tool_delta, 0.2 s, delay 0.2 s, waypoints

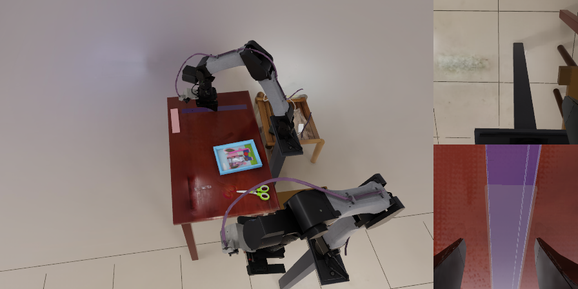R -16 1045 949, 1 100 0, -12 0 99, 47. L 110 780 194, -43 90 -8, -14 2 99, 86. Camera 1076, 0 82 57, 100 0 0

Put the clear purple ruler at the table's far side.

R501505509500500502501 L499501500500500500501
